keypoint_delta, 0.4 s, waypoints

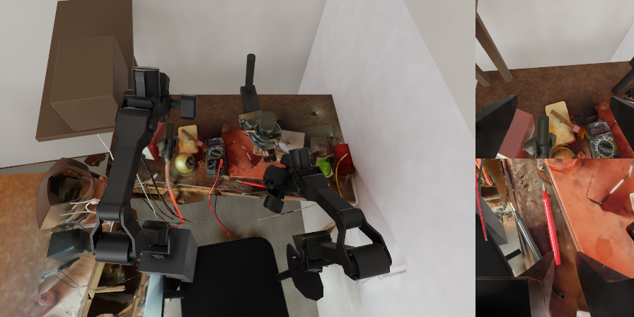R 127 905 387, -48 81 35, 38 -17 91, 20. L -181 650 532, 7 63 77, 100 0 -9, 86. Camera 949, 2 88 47, 100 -2 0

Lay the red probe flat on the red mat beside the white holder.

R487491512514514466498515471 L500500500504500500496500500
